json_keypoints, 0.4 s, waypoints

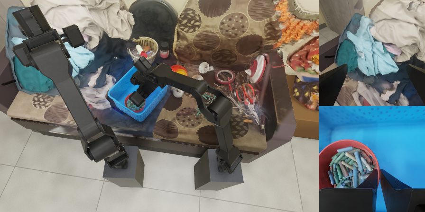R 307 153 58, 15 40 -90, 83 -55 -11, 2. L 288 419 397, 72 48 -51, 55 -83 -1, 85. Camera -177 48 849, 47 2 -88, 4 -100 -1
{"right": {"points": [288.8, 104.7, 166.0, 297.7, 159.4, 58.9, 316.2, 147.1, 56.5]}, "left": {"points": [202.2, 361.6, 458.3, 317.1, 375.0, 396.7, 259.3, 462.8, 397.6]}}

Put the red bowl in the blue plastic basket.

{"right": {"points": [289.1, 104.1, 154.0, 298.3, 158.8, 47.1, 314.9, 147.9, 44.9]}, "left": {"points": [202.1, 361.6, 458.3, 316.9, 375.1, 396.7, 259.0, 462.8, 397.6]}}
